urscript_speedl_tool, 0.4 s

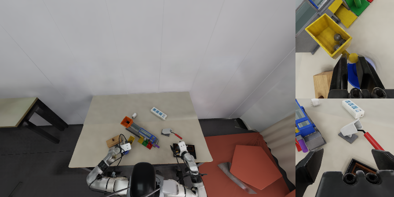R 195 961 330, -36 47 81, 92 1 40, 80. L -193 996 334, 39 77 50, 26 43 -87, 13. Camera 1093, -2 76 65, 100 3 0

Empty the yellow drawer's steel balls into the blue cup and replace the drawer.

speedl(in_tool([0.000, 0.000, 0.000, 0.00, 0.00, 0.00]), a=5) # right
rq_move(4) # right
speedl(in_tool([-0.073, -0.003, -0.019, 0.44, -0.19, 0.53]), a=5) # left
rq_move(255) # left
